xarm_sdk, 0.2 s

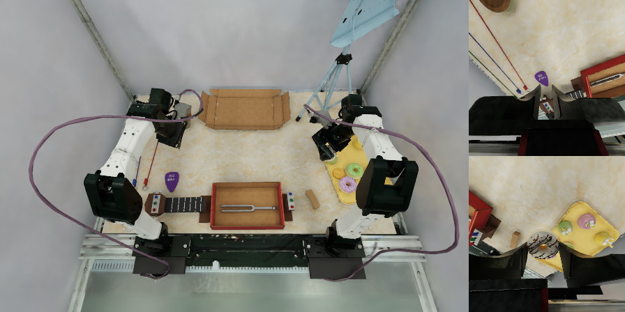R 323 -310 133, 22 28 -93, 67 -74 -7, 66. L 330 256 188, 34 -15 -93, -42 -91 0, 24. Camera -162 0 960, 50 4 -87, 1 -100 -4
right.set_servo_cartesian([323.3, -310.0, 133.0, -175.8, -20.6, 40.5])
right.set_gripper_position(623)
left.set_servo_cartesian([329.7, 255.7, 188.5, -179.9, -21.6, -24.6])
left.set_gripper_position(225)

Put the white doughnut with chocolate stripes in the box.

right.set_servo_cartesian([317.2, -281.4, 140.8, -177.8, -21.3, 34.2])
right.set_gripper_position(525)
left.set_servo_cartesian([329.6, 255.8, 188.4, -180.0, -21.6, -24.6])
left.set_gripper_position(226)
